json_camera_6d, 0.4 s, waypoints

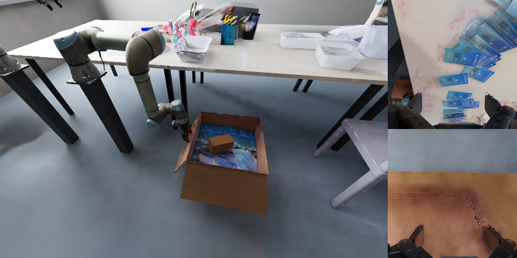R -32 64 1176, 25 71 66, 22 -71 67, 87. L -965 -854 1096, 59 62 52, 14 -71 69, 88. Camera 450, -2 -69 -72
{"right": {"position": [-0.032, 0.064, 1.176], "rotation": [-0.942, 0.018, 0.334, 0.224, -0.708, 0.670], "gripper": 0.087}, "left": {"position": [-0.965, -0.854, 1.096], "rotation": [-0.797, 0.329, 0.506, 0.142, -0.712, 0.687], "gripper": 0.088}}

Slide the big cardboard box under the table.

{"right": {"position": [-0.039, -0.001, 1.111], "rotation": [-0.940, 0.039, 0.339, 0.215, -0.703, 0.678], "gripper": 0.088}, "left": {"position": [-0.965, -0.854, 1.096], "rotation": [-0.797, 0.330, 0.506, 0.141, -0.713, 0.687], "gripper": 0.087}}
